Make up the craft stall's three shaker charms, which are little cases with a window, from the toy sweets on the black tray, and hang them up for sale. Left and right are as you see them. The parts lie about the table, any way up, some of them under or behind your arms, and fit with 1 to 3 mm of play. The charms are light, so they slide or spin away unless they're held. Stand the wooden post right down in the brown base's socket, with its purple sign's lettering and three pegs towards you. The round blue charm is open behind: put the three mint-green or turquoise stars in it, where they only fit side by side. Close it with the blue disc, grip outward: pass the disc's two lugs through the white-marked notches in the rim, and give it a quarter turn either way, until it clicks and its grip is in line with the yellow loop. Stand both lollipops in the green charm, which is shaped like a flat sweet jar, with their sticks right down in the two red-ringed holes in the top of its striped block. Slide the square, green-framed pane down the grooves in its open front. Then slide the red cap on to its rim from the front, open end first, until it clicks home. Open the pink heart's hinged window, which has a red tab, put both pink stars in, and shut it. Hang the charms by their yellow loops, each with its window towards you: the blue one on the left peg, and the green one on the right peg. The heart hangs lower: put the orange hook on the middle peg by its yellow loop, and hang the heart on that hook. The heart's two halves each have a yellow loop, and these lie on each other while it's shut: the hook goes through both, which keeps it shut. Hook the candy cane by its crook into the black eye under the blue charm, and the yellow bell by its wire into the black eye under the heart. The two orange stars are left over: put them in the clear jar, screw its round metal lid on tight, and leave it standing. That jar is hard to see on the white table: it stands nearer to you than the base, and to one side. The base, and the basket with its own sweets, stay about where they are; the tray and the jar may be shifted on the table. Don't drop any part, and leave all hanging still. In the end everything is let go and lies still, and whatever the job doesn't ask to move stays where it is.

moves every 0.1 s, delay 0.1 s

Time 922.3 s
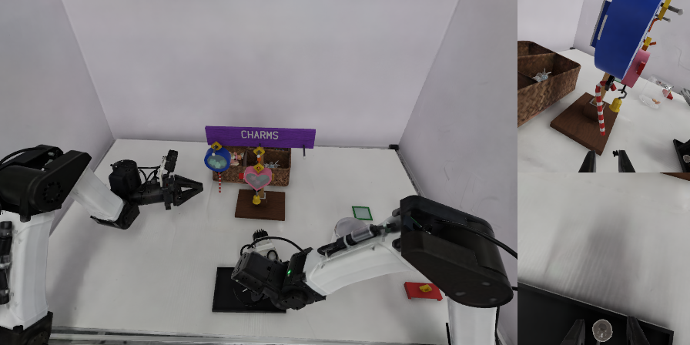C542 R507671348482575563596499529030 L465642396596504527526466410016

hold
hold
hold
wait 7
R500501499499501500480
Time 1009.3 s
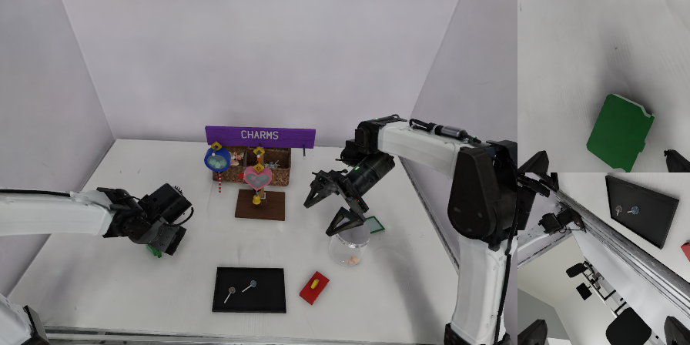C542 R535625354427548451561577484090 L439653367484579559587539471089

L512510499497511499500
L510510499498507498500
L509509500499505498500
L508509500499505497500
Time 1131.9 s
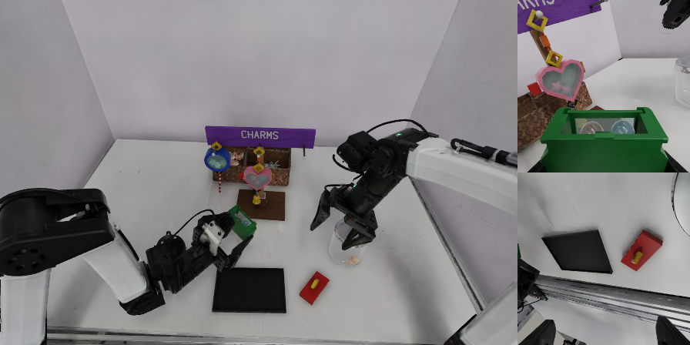C542 R541633347455588487588541475076 L490638362567501574572527435074

R497507495518487501508 L455479499502504497500
R497506496519487501508 L455479498502504496500
R497506496519487501505 L457482496502505497500
R497507496519487501500 L457483495502505498500
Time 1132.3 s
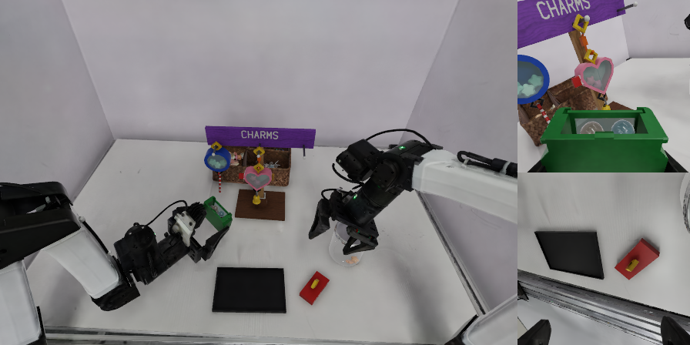C542 R541636345457590494590543491084 L475634365566500575573526437074

R497507497519487502500 L458484495502505498500
R497507498519487502500 L459487494501505499500
R497507498519487502508 L459493494499506500500
R496507499520487502508 L459498493498506502500
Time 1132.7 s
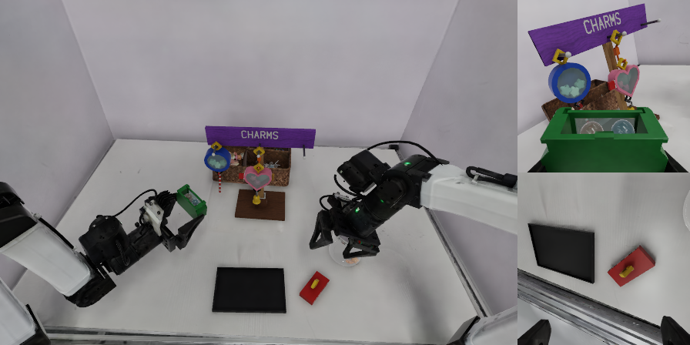C542 R542638343457590500590543506085 L463627367565495576574526438074

R496507499519487502505 L461501492497507503500
R496507499520487501500 L463503491496507503500
R496507499520487502500 L464505490495508503500
R496507499520488502500 L465508490494508503500
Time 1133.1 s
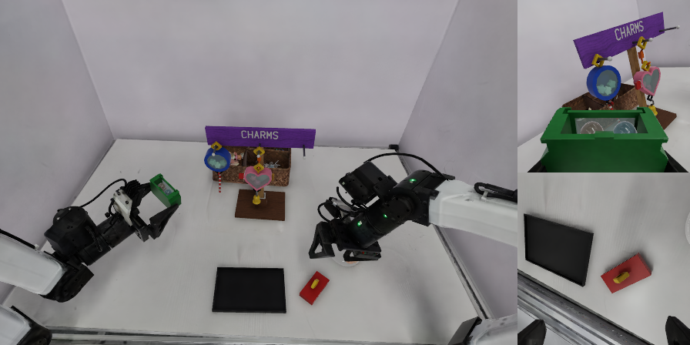C542 R542642340457590508588540525092 L446621370564492576575528440074

R497507500520488502500 L465510490493508503500
R497507501521488502500 L466511489493508503500
R496507501520488502500 L469512489492508502500
R496507500521488502500 L469509490493509502500
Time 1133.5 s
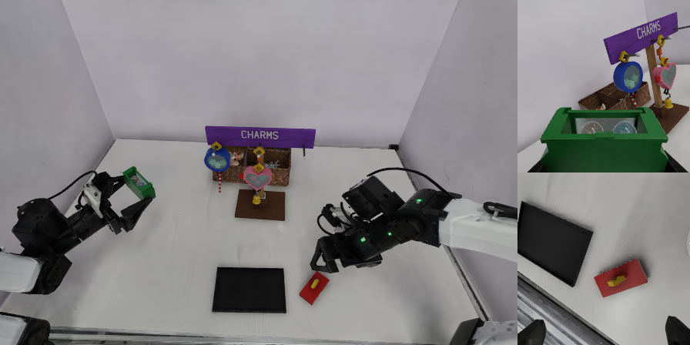C542 R543645338456589515585535540092 L431619371563493577575529441074

R496506501521488502500 L469507491493509501500
R497506501521489502500 L470502493495509500500
R497508500523488502500 L484499493496509500500
R498510500525487502500 L498501492497509499500
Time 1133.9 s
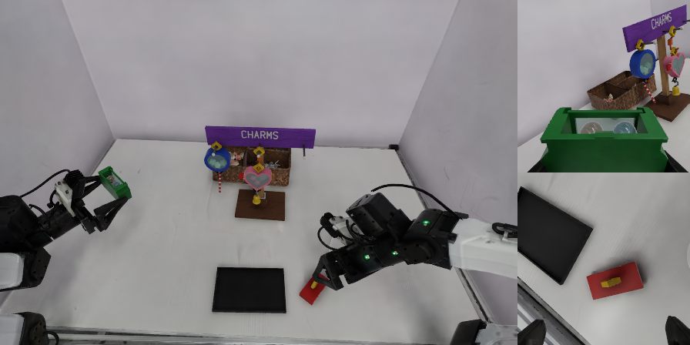C542 R543648336455587522580528552092 L420619371564496577575528440074

R498513499527486502500 L507505492496508499500
R498512501527486503500 L507507493496505499500
R496506504523490504500 L504505496496503499500
R494502506520492504500 L503505497496502499500
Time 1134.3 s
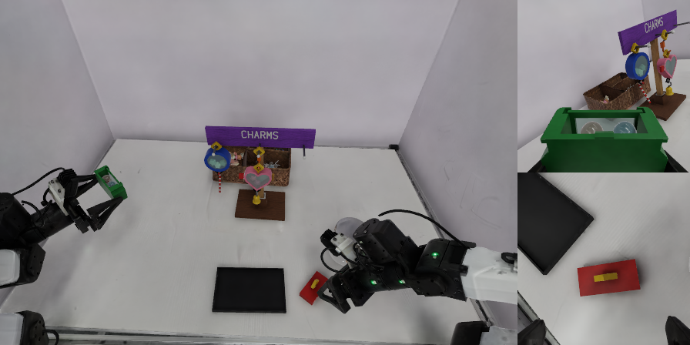C542 R546656332453582531571515569092 L419619370568496574571528436074

R493500507517494505500 L503505497497502499500
R494501505515495504500 L502503498
R496503504513496504500 L501502498
R496501504513496504500 L501502499
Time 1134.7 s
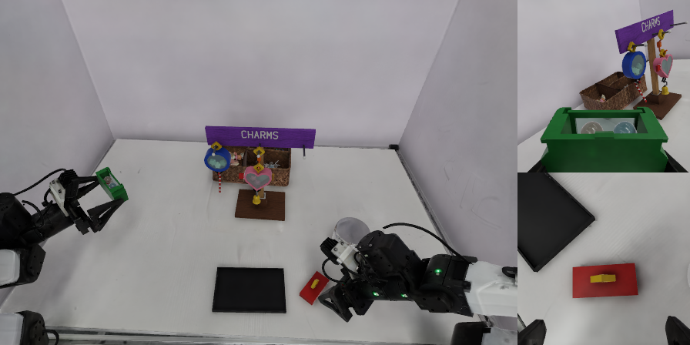C542 R546658332451579537567507574092 L420619370569497572571526434074

R496502503512496504500 L500502499
R496502503512496504500 L500502499
R495499503510497505500
R494496504508499505500
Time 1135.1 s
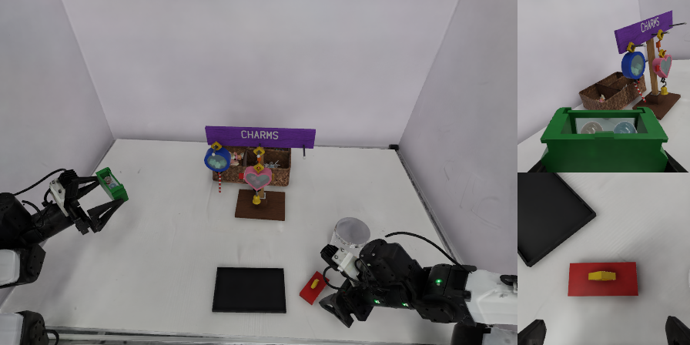C542 R547661332450577539564503577092 L420619370569497572570526434074

R494493504507500505500
R494493504506500505500
R495494503505500504500
R496495503505500504500
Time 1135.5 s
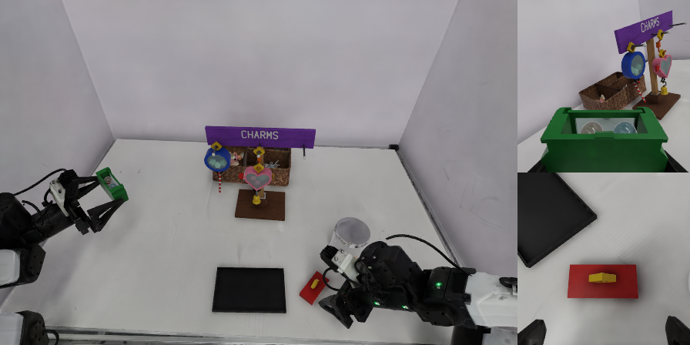C542 R546660332449576541564502577092 L420619370569497572570526434074

R496496502504500504500
R497497502503500503500
R498498502
R498498502
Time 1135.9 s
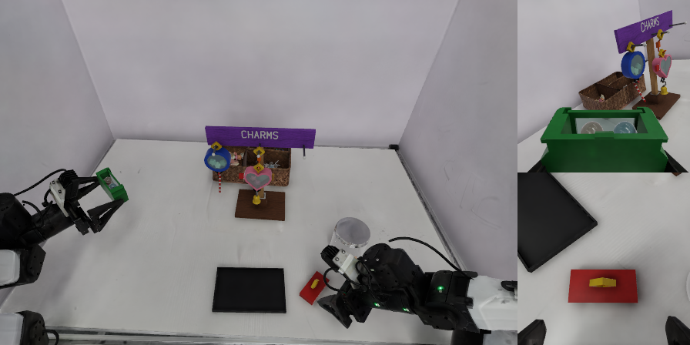C542 R545659333446572544564501577092 L420620370569497572570526434074

hold
hold
R501502499
R501502499
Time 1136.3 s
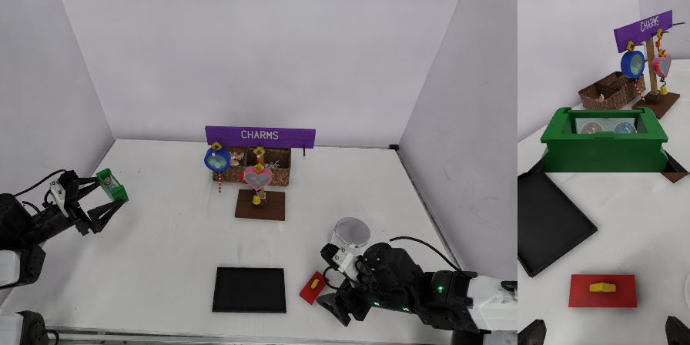C542 R545659333446571544564501577092 L420620370569497572570526434074

R501502499
R501502499
R501502499
R501502499
R501502499
R496509502
R491516506
R489518509500501500500
R488514511
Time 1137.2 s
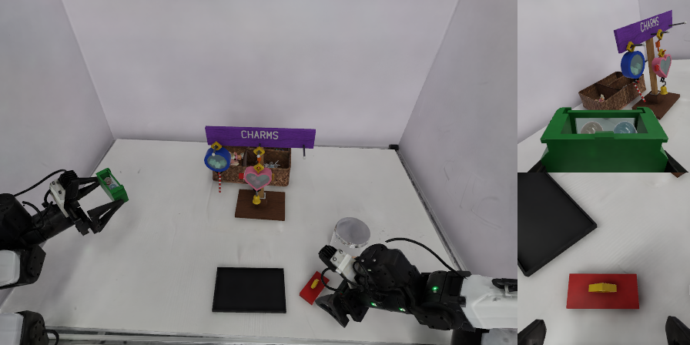C542 R544665334449575542564500577092 L420620370569497572570526434074

R487506511503502504500
R485498514505502506500
R487500513504501505500
R489502511503501504500
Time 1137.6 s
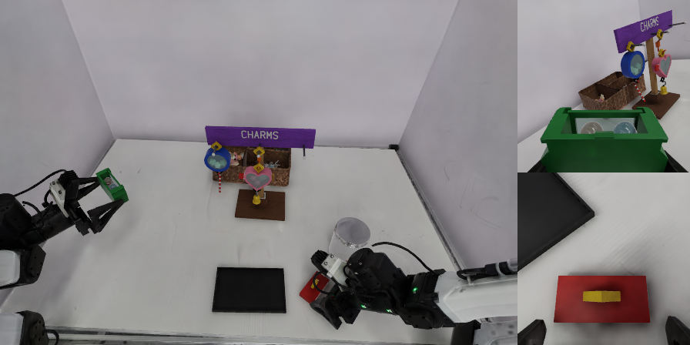C542 R542669335449575542564500577092 L420620370569497572570526434074

R490500510503501504500
R490500508502501504500
R490500508502501504500
R491501508502501504500
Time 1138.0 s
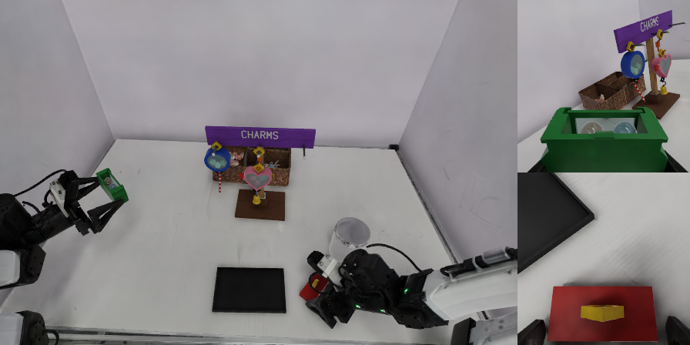C542 R540671337449574543564500577092 L420620370569497572570526434074

R492501508502501503500
R495500505
R498500503
hold
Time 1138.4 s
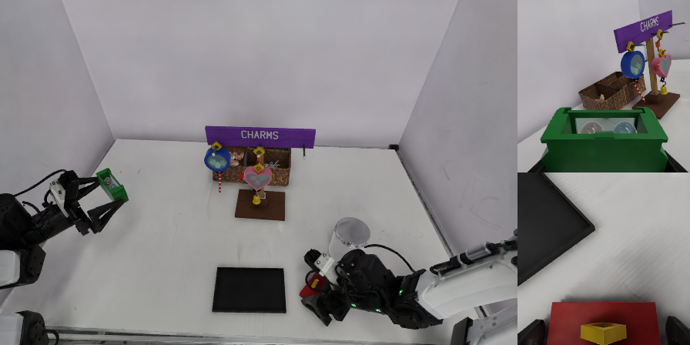C542 R538671338446572544564500577092 L420620370569497572570526434074

R500501502
hold
R500501501499500500480
R500501501499500500480
R500501500499500500487
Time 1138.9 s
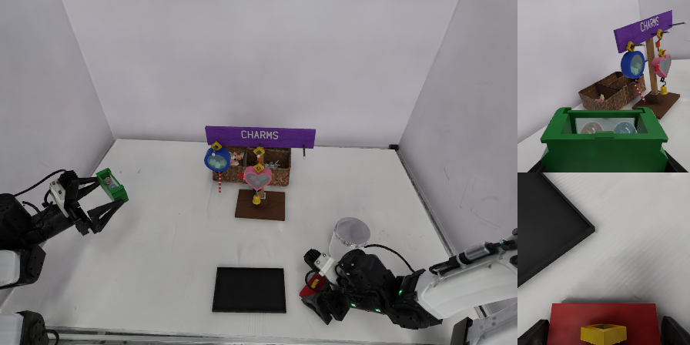C542 R538671338446572545564500577076 L420620370569497572570526434074

R500501500499500500495
R500501500499500500495
hold
R500486500499500500506
R500470500
R500471500
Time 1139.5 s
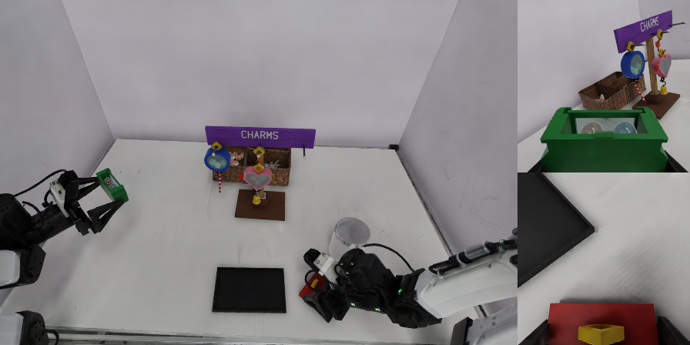C542 R539670338448573543564500577076 L420620370569497572570526434074

R498476501
R500491500
R501500499
R498496501
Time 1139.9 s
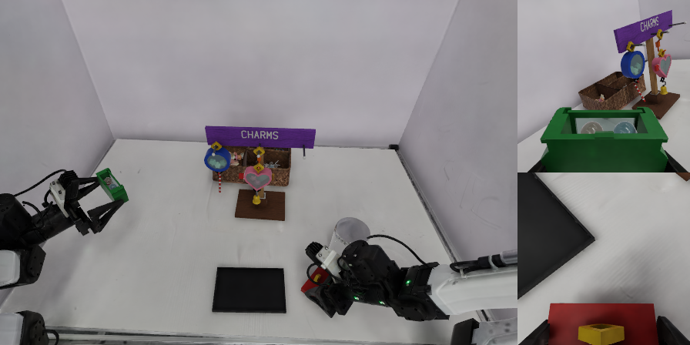C542 R539665338448574543564500576076 L420620370569497572570526434074

R496494502
R495493502502500502500
R495493502502500502500
R495493503502500502500
R496493502502500502500
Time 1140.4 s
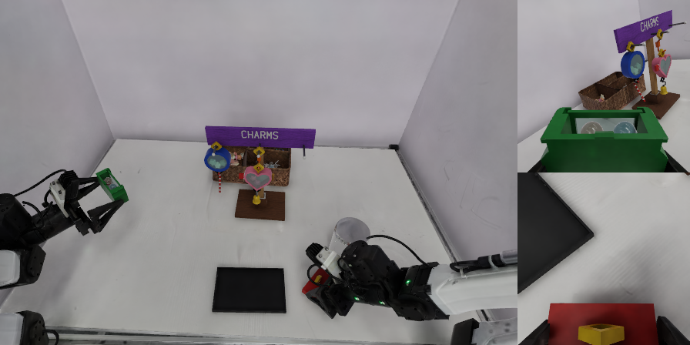C542 R539665338448574543564500576076 L420620370569497572570526434074

R497495502
R498496501
R499497501
R499498501
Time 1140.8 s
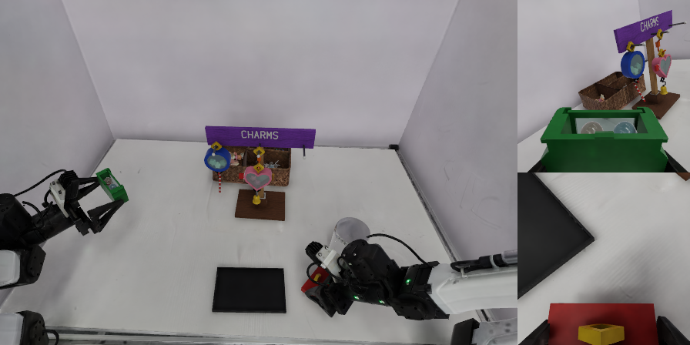C542 R539664339448573544564500576076 L420620370569497572570526434074

R499498501
hold
hold
R492488505502495501500 L515500497499504500500
R485476508503490501500 L530500494498509500500
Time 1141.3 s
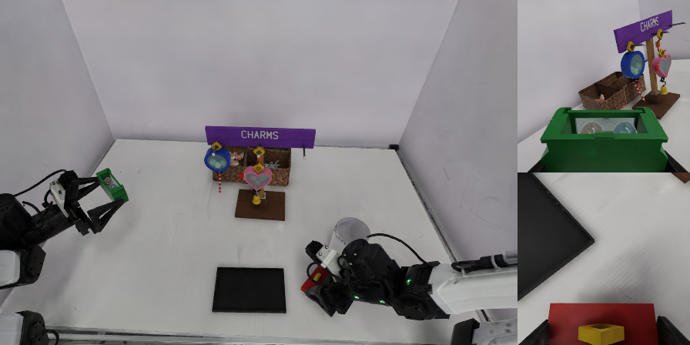C542 R538664339447572544564500577076 L421620369569497572570526434074

R480468511504486501500 L541500491498512500500
R479466510504483499500 L543498491498513501500
R482471506503481496500 L542496493499512501500
R485478502502481494500 L538494495500510501500
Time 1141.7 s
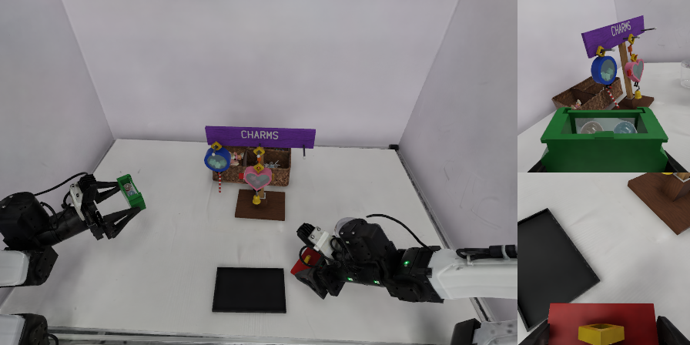C542 R530650345438566543555497583076 L435622365580500559558521421074

R484479501501480494500 L539491497502510502500
R484481501501480494500 L540488500503510502500
R485485501500480493500 L538488502503510502500
R484484501500480493500 L540490501502511501500
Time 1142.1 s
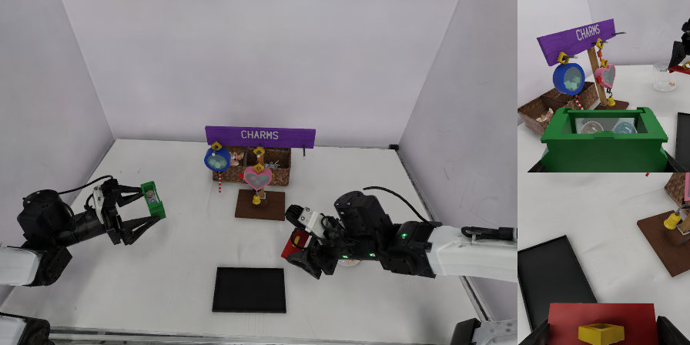C542 R522637348432563538541491591076 L448622361588502547546520413074

R484483501500479494500 L541491500502511501500
R485484501500480494500 L540490500503511501500
R484483501500480495500 L542488499504511501500
R483483501500479494500 L542487499504511501500
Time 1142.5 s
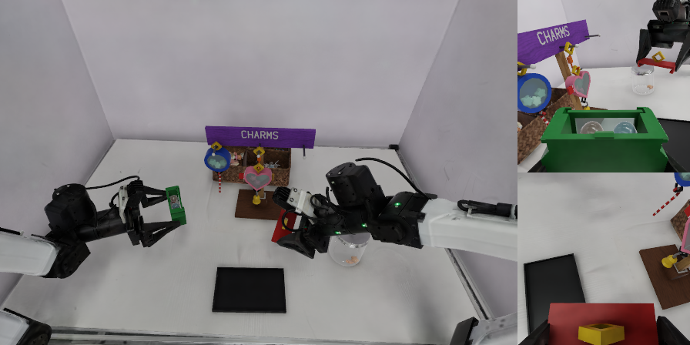C542 R516627352427562530526485595076 L461623359594504535533519408074

R484484500500480494500 L541487499504511501500
R484483501500479495500 L543488498503512501500
R485485500500480495500 L542489499503511501500
R486487500499480495500 L541489498503511501500
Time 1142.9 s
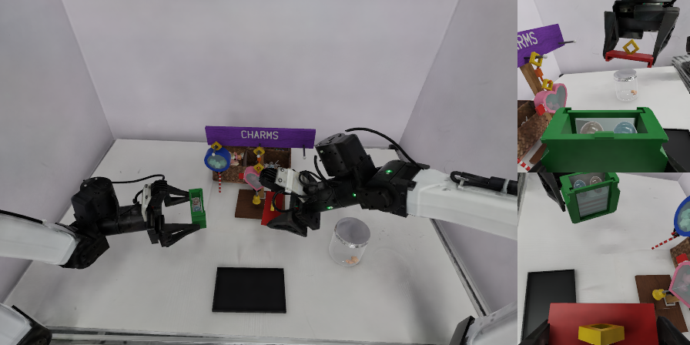C542 R508616356424561521510479597076 L474623357597506522521518404074

R492496496498485495500 L530489500504508500500
R499507492496489495500 L525489500504507500500
R504515490494493495500 L522489500504506500500
R504516492494495495500 L523488499504507500500
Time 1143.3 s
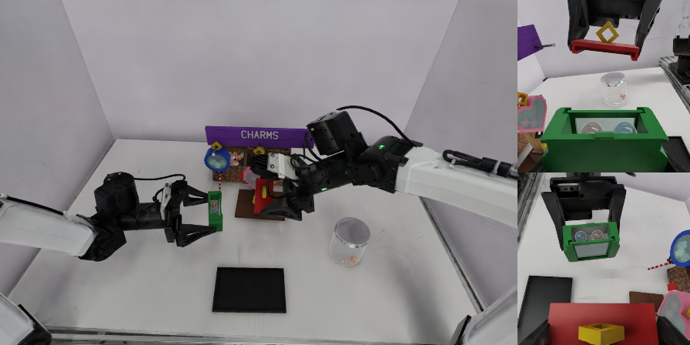C542 R506611356423562515500476597076 L481623356599507514513518402074

R503513494494496496500 L522488499504506499500
R502512496495497497500 L518488500504506499500
R502511496495497498500 L516489500504505499500
R502510496496498498500 L515488500504505499500
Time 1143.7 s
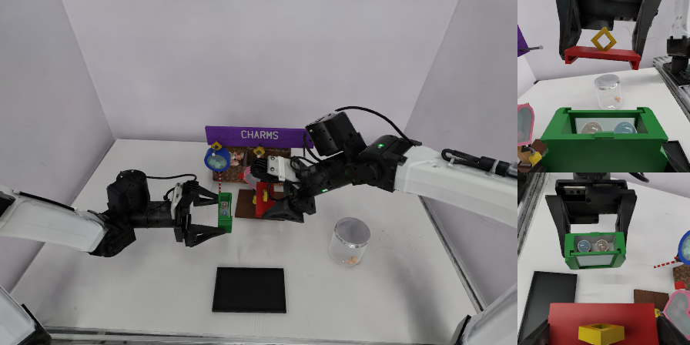C542 R506613355424563513498478597076 L486623356599508510509517402074

R502507497497498499500 L516487498504505499500
R501504498 L516487498504506499500
R501502499 L514487498504505499500
R500502500 L510488500504504498500
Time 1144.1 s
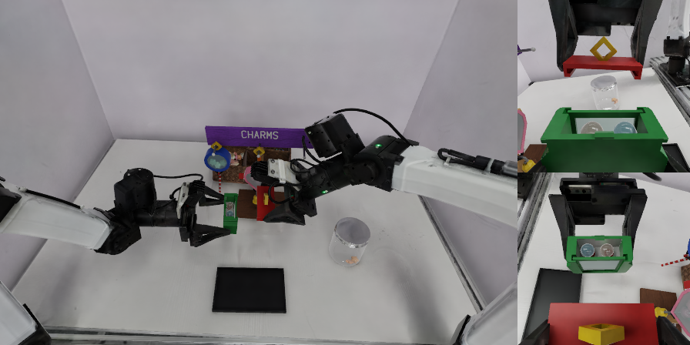C542 R506614355424564510496480598076 L489623355599509508506517402074

L508488499504503498500
L507488500504503498500
L506487500504503498500
L506486500504503498500
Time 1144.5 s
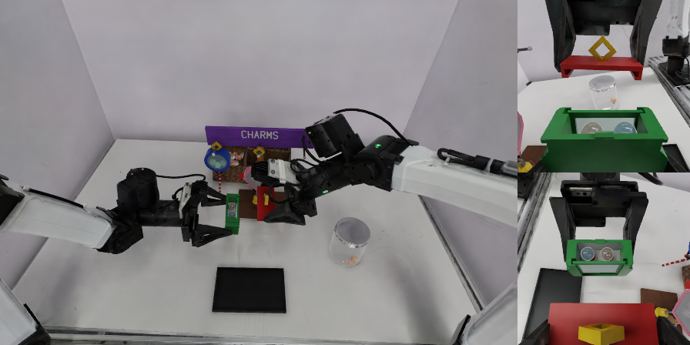C542 R506614355424564509496480598076 L489624355599509507505517402074

L506486500505503498500
L506488500504503498500
L503493499503502499500
L501498498
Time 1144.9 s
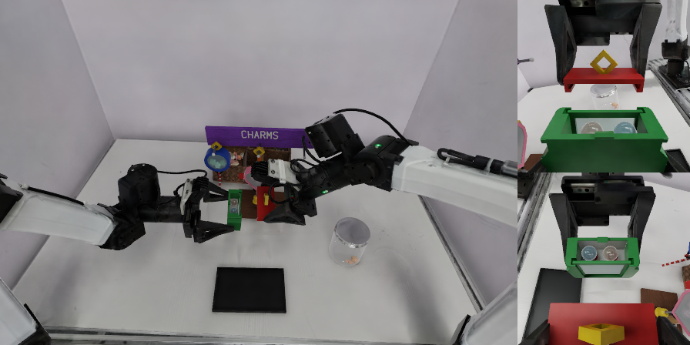C542 R506614355424564509496481598076 L491620355600507505504520402074

hold
hold
hold
hold
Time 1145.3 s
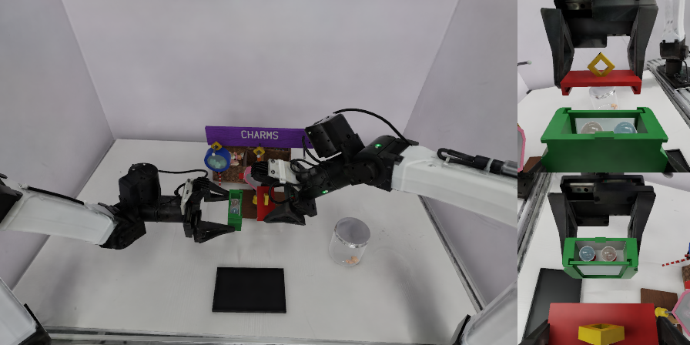C542 R506614355424564509496481598076 L491620355600507505503521402074

hold
R497500501500497500500
R494499501500494500500
R492498501499492500500
R491492502500491501500
R491486501500490502500
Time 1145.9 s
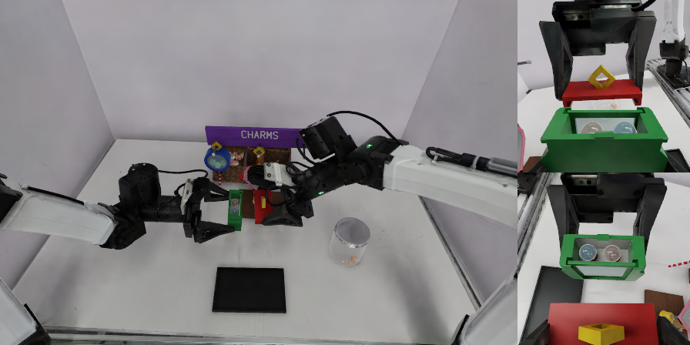C542 R504617355425566505491482598076 L491620355600507505503521402074

R492485500500490502500
R495488498500492502500
R498491496499494501500
R501492495499496501500
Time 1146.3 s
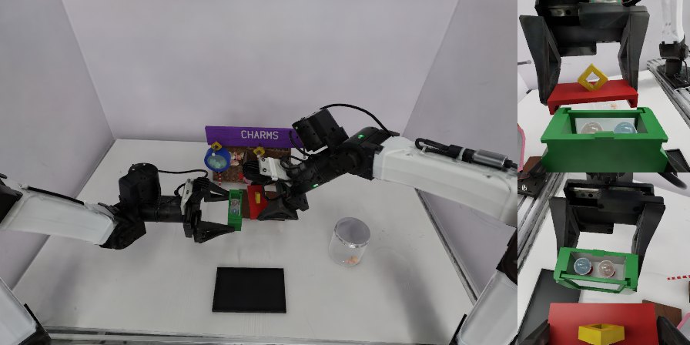C542 R502616356424565500484481597076 L491620355600507505503521402074

R500491497
R500491498
R500490499
R500491499
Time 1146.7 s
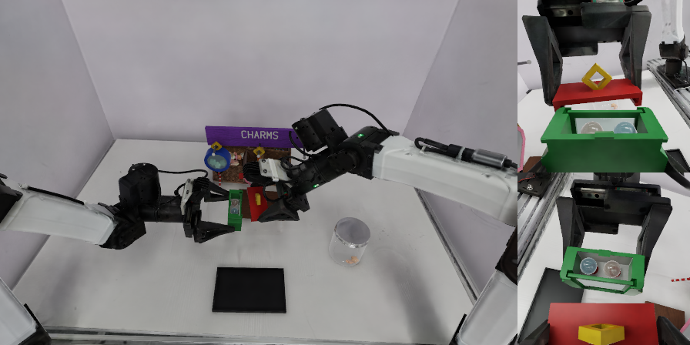C542 R502615356424565498482482597076 L491620355600507505503521402074

R500495499
hold
hold
hold
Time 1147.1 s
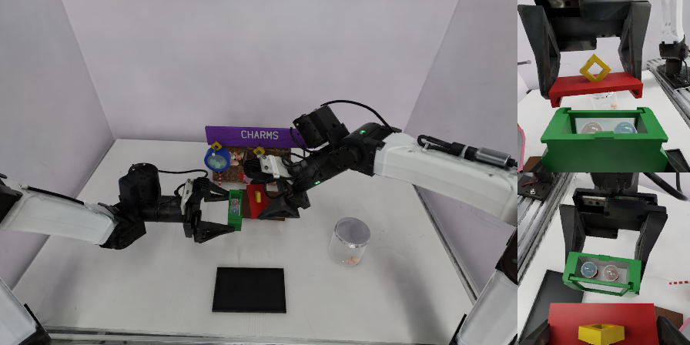C542 R502613355423564498482482597076 L491620355600507505503521402074

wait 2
R498499499
R495498498
R494498497
R493498498
R493499499
R491500499
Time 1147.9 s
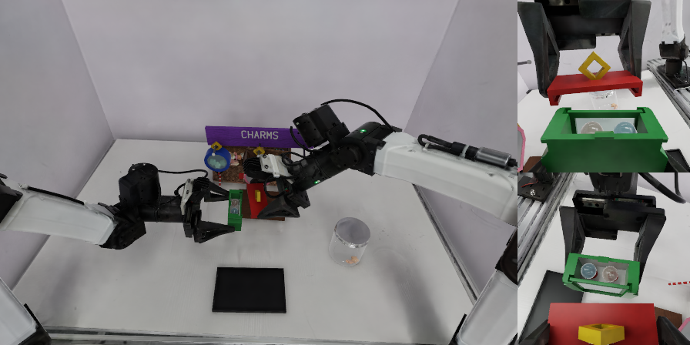C542 R502613356423564498482481597076 L491620355600507505503521402074

R491500498
R491500498
R492501499
R493502500
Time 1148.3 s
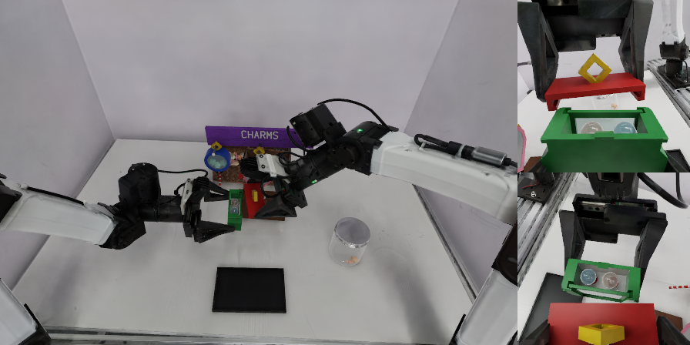C542 R500613355423564497481482596076 L491620355600507505503521402074

R494504501
R495505501
R496506503
R497506504
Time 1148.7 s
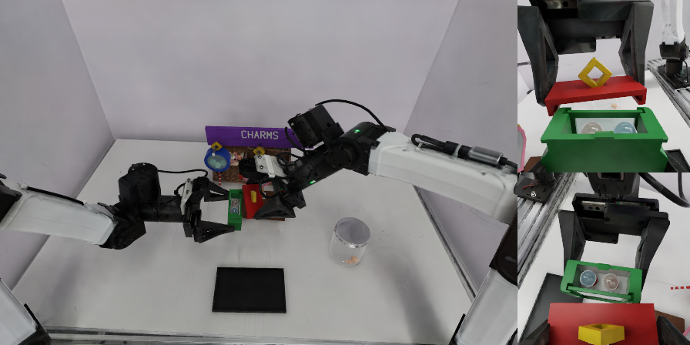C542 R500613355423564497481482597076 L491620355600507505503521402074

R497506504
R497506503
R497505502
R497505502
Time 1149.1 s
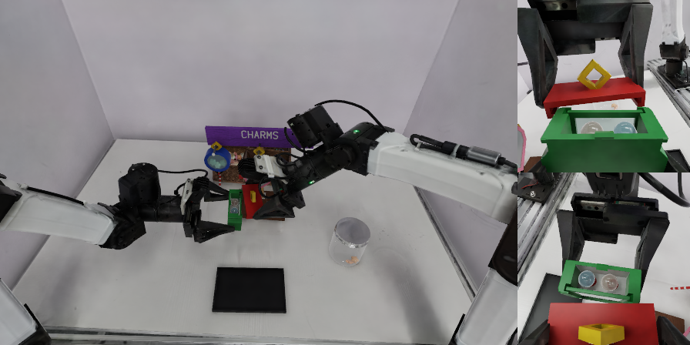C542 R500614356423564497481482597076 L491620355600507505503521402074

R497505502
R497505502
R498505502
R499505501
R500504500
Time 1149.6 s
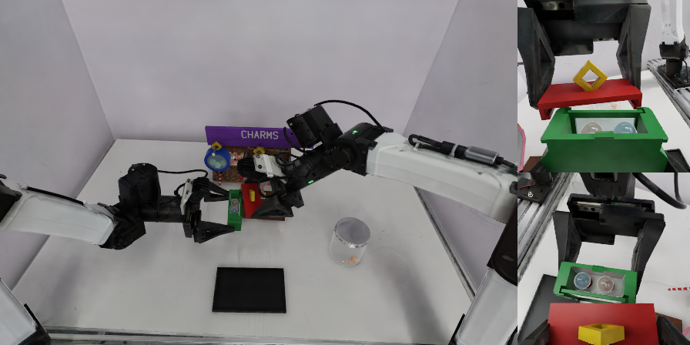C542 R499614357423563498482481597076 L491620355600507505503521402074

R500505499
R500504498
R501503498
R501503498
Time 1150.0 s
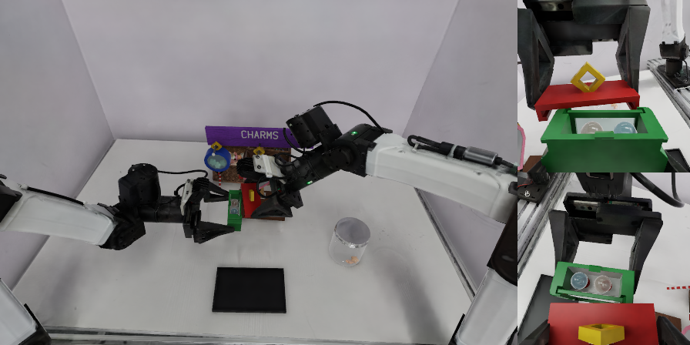C542 R499614357423563499483481597076 L491621355600508505503521402074

R501502498
R501502498 L501498501
R501501498 L501498501
R501501498 L501498501
R501501499 L501498501
R501501499 L501498501
R501501499 L501498501
R501501499 L501498501
R501501499 L501498501
L501498501
R500501496 L501498501
R499502493 L501498501
R499502493 L501498501
R499502493 L501498501
R500500494500500500500 L501496501
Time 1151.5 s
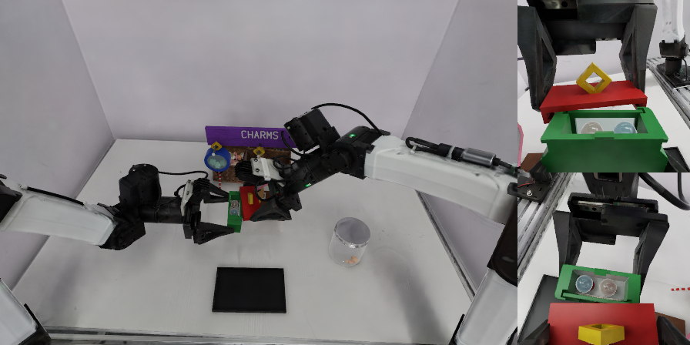C542 R498615355423564498482482597076 L491622355600509505503519402074

R500500494 L501495501
R500499494 L501495501
R500500494 L501495501
R501499495499502500500 L501495501
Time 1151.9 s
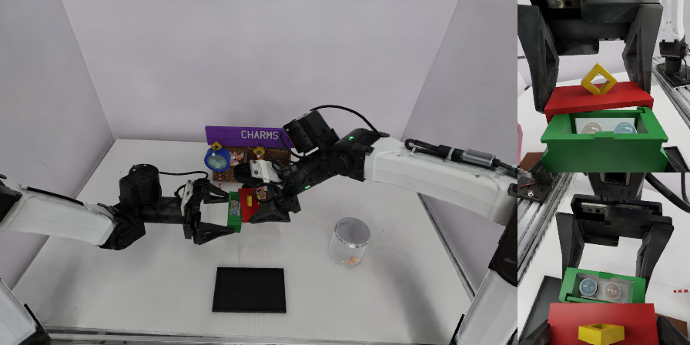C542 R498616354423564498482482597076 L491622355599509505503519402074

R500499494499503500500 L501495501
R500499494498504501500 L501495501
R499499495498505501500 L501495501
R499499496499506501500 L501496502
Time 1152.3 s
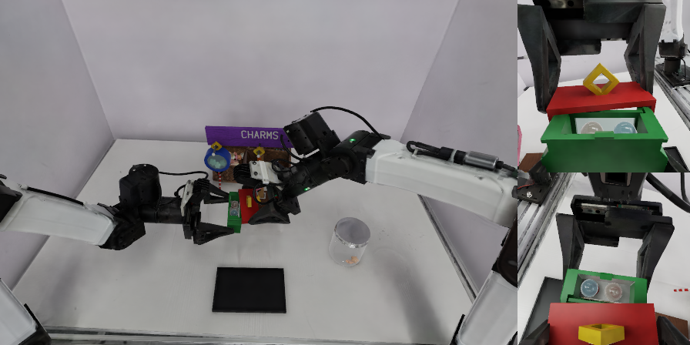C542 R497616354423563499484482597076 L491622354600509504502519402074

R499499497499506501500 L500496502
R499500496499506501500 L500496502
R499500497498506501500 L500497501
R499501497498506501500 L500498501
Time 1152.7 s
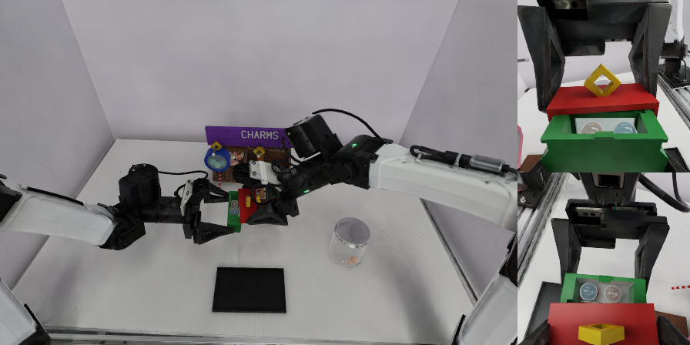C542 R497615353422562504490482598076 L491621355600508504503520402074

R499501497498506501500 L500498501
R499501496498506501500 L500498501
R499501496498506501500 L500498501
R500501496498504500500
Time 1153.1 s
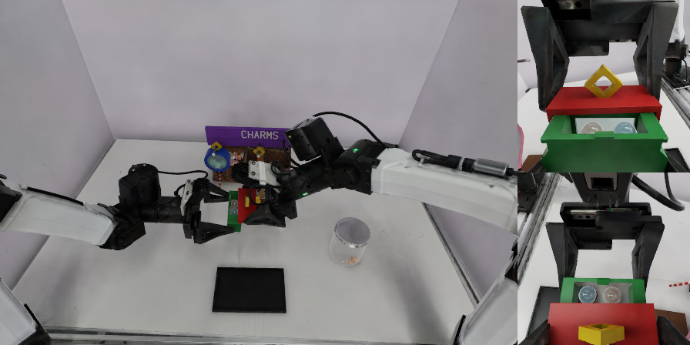C542 R496615353421561508496482598076 L491621355600508505503520402074

R500502496498502500500
R501502496
R501503496
R501503496
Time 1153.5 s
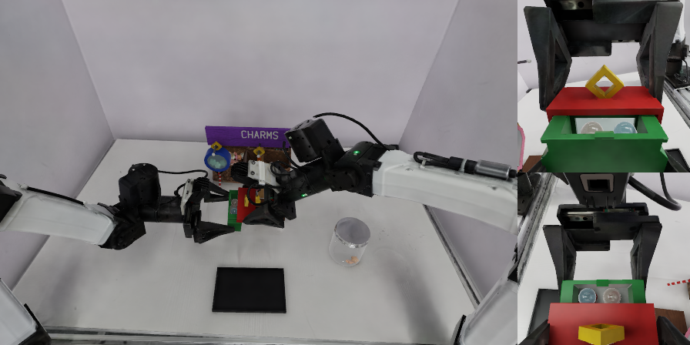C542 R496615354421561509498482598076 L491621355600508505503520402074

R501503496
R501503496
R501502496
R501503497
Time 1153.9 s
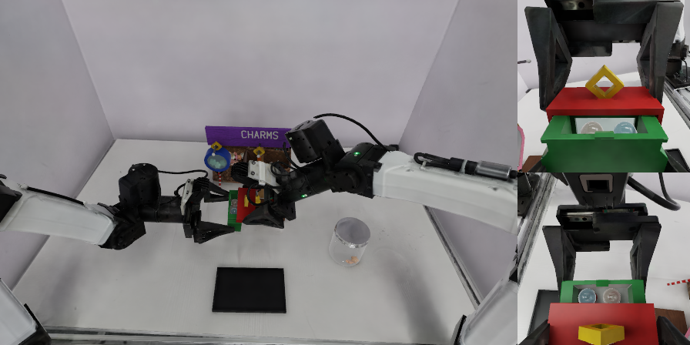C542 R496615353421560510498482598076 L491621355600508504503520402074

R501503497
R501503497
R501502497
R501502497
R501502497
R501502497
R501502497
R501502498
R500501498
R500501498
R500501498
R500501498
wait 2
R500501499501500499500
R500502499502500500500
R500502500503500500500
R500503501504501500500
R498503503505501499500
